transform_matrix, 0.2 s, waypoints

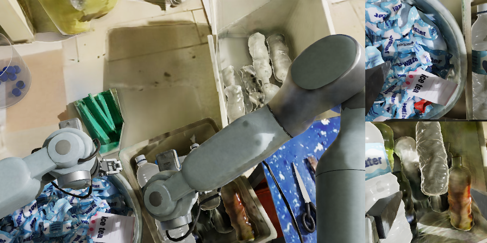R 290 -81 249, 20 -24 -95, 10 -96 26, 83. L 343 175 282, 8 6 -100, 17 -98 -4, 101. Camera 108 -23 1185, 38 -5 -93, -12 -99 0
right matrix: 0.974 0.099 0.203 0.290 0.147 -0.961 -0.236 -0.081 0.172 0.260 -0.950 0.249; gripper: 0.083
left matrix: 0.982 0.174 0.080 0.343 0.169 -0.984 0.058 0.175 0.088 -0.044 -0.995 0.282; gripper: 0.101

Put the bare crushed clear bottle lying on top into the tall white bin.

right matrix: 0.981 0.101 0.168 0.273 0.141 -0.958 -0.249 -0.093 0.135 0.268 -0.954 0.196; gripper: 0.082
left matrix: 0.981 0.175 0.078 0.345 0.171 -0.983 0.062 0.177 0.087 -0.047 -0.995 0.281
